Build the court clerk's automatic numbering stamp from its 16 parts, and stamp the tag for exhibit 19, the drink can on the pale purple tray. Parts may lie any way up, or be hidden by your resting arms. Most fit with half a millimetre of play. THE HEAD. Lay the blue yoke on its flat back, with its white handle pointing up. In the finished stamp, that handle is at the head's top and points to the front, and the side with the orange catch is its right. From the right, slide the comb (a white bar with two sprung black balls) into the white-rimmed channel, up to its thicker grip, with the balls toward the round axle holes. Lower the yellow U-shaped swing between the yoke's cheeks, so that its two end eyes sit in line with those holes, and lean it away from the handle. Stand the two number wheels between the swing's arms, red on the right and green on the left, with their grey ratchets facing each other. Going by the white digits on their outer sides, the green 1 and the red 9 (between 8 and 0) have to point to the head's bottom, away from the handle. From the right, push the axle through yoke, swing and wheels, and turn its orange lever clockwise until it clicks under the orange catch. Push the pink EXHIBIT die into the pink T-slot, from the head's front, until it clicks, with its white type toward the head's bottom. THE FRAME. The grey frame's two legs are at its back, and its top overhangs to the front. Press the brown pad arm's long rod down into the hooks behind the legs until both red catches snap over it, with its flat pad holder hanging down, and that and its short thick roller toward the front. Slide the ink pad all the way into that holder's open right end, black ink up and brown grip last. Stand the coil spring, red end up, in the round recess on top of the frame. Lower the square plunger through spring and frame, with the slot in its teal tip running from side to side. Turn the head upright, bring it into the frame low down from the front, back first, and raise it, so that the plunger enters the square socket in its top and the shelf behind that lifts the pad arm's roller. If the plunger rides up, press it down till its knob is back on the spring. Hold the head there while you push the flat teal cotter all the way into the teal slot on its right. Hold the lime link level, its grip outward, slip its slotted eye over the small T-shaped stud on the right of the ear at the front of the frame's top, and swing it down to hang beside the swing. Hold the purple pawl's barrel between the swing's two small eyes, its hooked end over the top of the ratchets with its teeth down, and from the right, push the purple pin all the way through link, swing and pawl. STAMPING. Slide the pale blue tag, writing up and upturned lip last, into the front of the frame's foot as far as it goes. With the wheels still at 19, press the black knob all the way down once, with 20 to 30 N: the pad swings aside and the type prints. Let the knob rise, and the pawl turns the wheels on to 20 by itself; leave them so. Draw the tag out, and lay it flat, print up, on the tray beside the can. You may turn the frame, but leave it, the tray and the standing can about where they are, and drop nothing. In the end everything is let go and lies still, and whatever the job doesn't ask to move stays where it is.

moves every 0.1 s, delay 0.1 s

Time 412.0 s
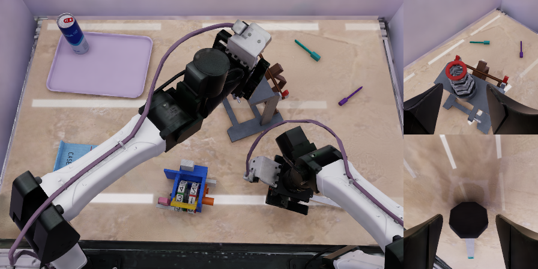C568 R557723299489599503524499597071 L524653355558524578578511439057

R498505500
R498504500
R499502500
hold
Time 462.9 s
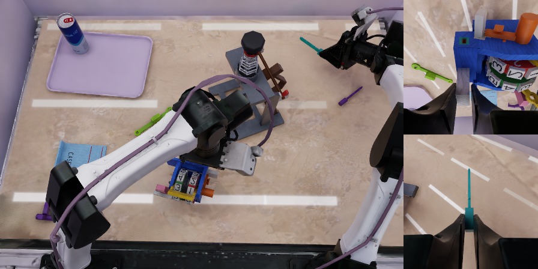C568 R581703398434536566575524562011 L493693316502600506473506404016

R491481461485502513490 L494473519517516494490
R491486457484502514490 L493473519519517493490
R489480454488503515490 L495476518518516493490
R487472453493503516490 L497479518518514492490
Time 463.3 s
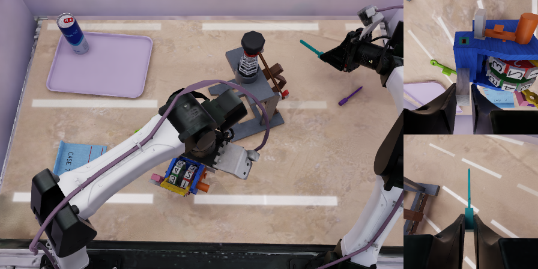C568 R579700389432536563573539556011 L492687318508598515459518410016

R486465453498504517490 L500482520518512492490
R487461456501504516490 L501484521518511491490
R488462457502504516490 L501483522518510490490
R488466457501505516490 L501482524519509490490
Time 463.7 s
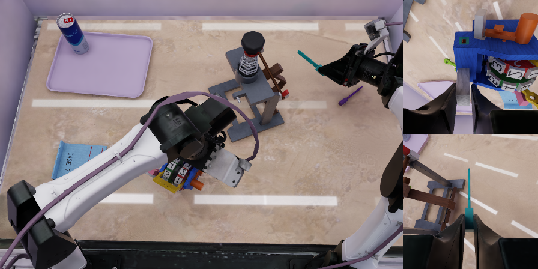C568 R575693375430528566569551551011 L491685319516596522450527418016

R491475468501503513490 L502482522517507491490
R490476468500504513490 L505482521516507489490
R490476466500504514490 L507483519516508487490
R488478456498505516490 L508484518516509485490
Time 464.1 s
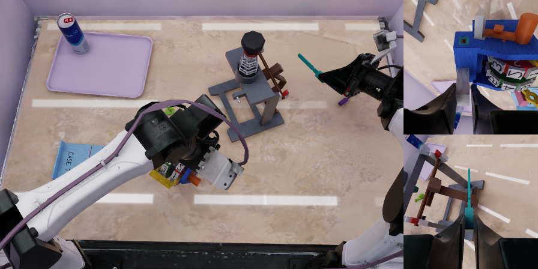C568 R572688366430520569564560548011 L490684321522593528446536424016

R491478466499504512490 L508483517515508486490
R493475468500506512490 L510480519517508485490
R493476466500508514490 L511479522519509484490
R493482461497509515490 L509479523519508484490
